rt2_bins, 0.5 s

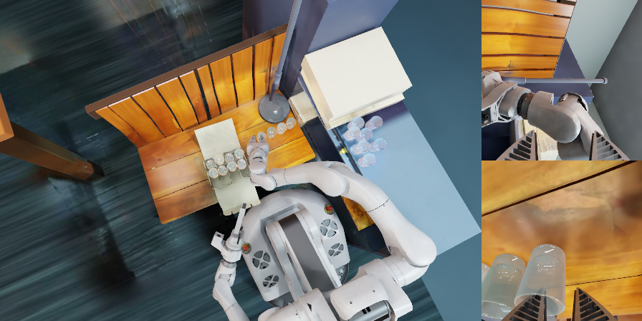R 635 -44 64, 57 -31 -76, 39 92 -8, 27. L 341 172 253, 71 -59 38, -26 28 93, 54. Camera 356 179 1468, 14 -7 -99, -41 -91 0

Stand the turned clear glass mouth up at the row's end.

0 125 130 141 128 128 128 197 128 128 128 128 128 128 136
